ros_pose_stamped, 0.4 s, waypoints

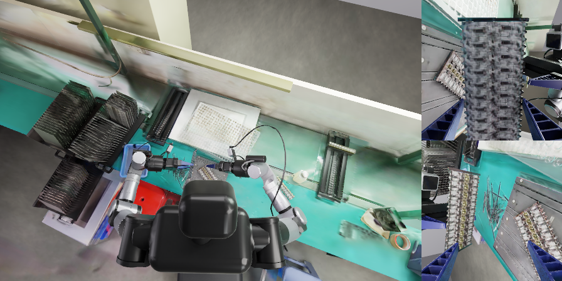R 343 -31 146, 26 81 -53, 9 -56 -82, 86. L 349 94 144, 9 -93 -35, -5 -36 93, 74. Camera 20 -39 1330, 38 1 -93, 1 -100 -1
right_pose: {position: {x: 0.3427, y: -0.0309, z: 0.1465}, orientation: {x: -0.874, y: 0.021, z: -0.136, w: 0.466}}
right_gripper: {position: 0.0863}
left_pose: {position: {x: 0.3491, y: 0.0943, z: 0.1445}, orientation: {x: 0.822, y: 0.005, z: 0.051, w: 0.567}}
left_gripper: {position: 0.0743}

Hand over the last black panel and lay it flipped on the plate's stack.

right_pose: {position: {x: 0.3598, y: -0.0331, z: 0.1684}, orientation: {x: -0.816, y: 0.114, z: -0.110, w: 0.556}}
right_gripper: {position: 0.0871}
left_pose: {position: {x: 0.3516, y: 0.0570, z: 0.1657}, orientation: {x: 0.748, y: 0.096, z: 0.037, w: 0.655}}
left_gripper: {position: 0.0339}
